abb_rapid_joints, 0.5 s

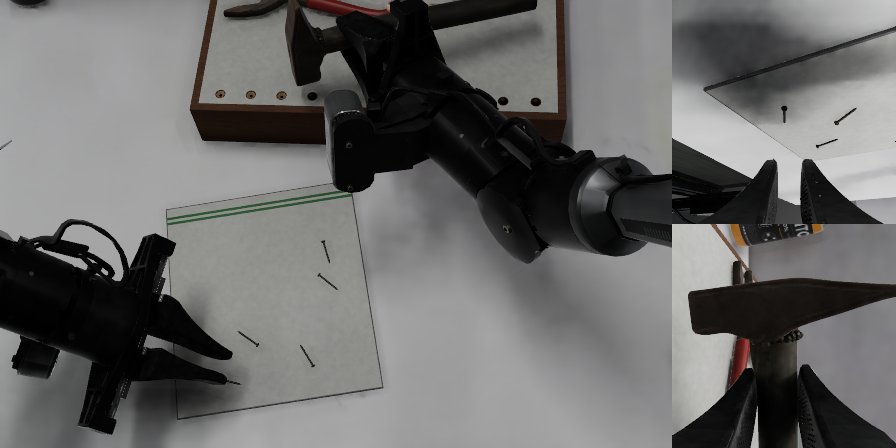R joints 40 132 -72 1 -42 -82, 461 70 115, 76 62 -20, 27 -3 96, 21. L joints 4 104 -33 -60 53 -21, 209 173 47, -8 -71 -70, 98 -19 8, 12. Camera 3 3 707, 44 11 -89, 7 -99 -9
T_ROB_R: MoveAbsJ [39.7,131.8,-72.3,1.3,-42.3,-82.2], vmax, fine, tool0;
T_ROB_R: g_MoveTo 20.5;
T_ROB_L: MoveAbsJ [3.8,103.6,-32.6,-60.3,53.4,-21.4], vmax, fine, tool0;
T_ROB_L: g_MoveTo 11.6;

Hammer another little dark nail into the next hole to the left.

T_ROB_R: MoveAbsJ [39.0,131.7,-70.8,-0.8,-45.2,-75.8], vmax, fine, tool0;
T_ROB_R: g_MoveTo 0.0;
T_ROB_L: MoveAbsJ [3.4,106.6,-33.4,-60.8,53.0,-21.7], vmax, fine, tool0;
T_ROB_L: g_MoveTo 12.0;
